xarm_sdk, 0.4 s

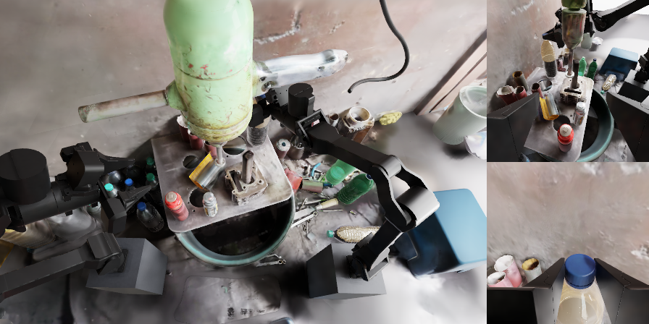R 446 -54 245, 80 55 -25, 56 -83 0, 25. L 115 213 345, 55 -72 -43, -79 -61 1, 72. Camera -126 1 835, 50 -1 -87, 2 -100 2
right.set_servo_cartesian([446.4, -54.4, 245.2, -179.4, -75.3, 33.7])
right.set_gripper_position(251)
left.set_servo_cartesian([114.8, 213.0, 345.3, 178.6, -64.8, -50.9])
left.set_gripper_position(713)

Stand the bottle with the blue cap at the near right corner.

right.set_servo_cartesian([424.6, -97.8, 290.3, -178.9, -75.5, 30.2])
right.set_gripper_position(0)
left.set_servo_cartesian([114.8, 212.9, 345.3, 178.8, -64.8, -51.1])
left.set_gripper_position(714)
